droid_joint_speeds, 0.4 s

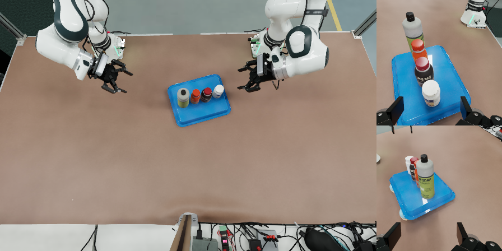R joints -1 -25 17 -152 69 126 -100, 387 -262 279, 10 73 -68, 95 -26 -15, 84. L joints 4 -17 -19 -150 -63 114 114, 347 259 244, -17 -74 -65, -98 6 19, 84. Camera 864 33 1038, -33 -2 -94, 0 100 -2

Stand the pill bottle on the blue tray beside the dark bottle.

done
